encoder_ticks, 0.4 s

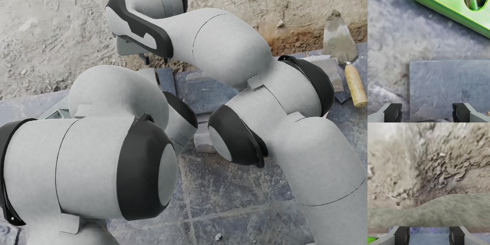R joints 22 65 0 -60 11 100 64, 611 85 28, -46 2 -89, -3 -100 -1, 40. L joints 6 27 -26 -143 -57 183 -3, 452 95 45, 18 -21 -96, 98 2 18, 50. Camera 105 96 1059, 29 -5 -96, -17 -99 0
2300,2788,2051,1362,2175,3187,2781,40,2122,2359,1756,422,1397,4128,2019,50

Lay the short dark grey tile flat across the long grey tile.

2304,2792,2049,1369,2171,3184,2784,40,2122,2359,1756,422,1397,4128,2019,51
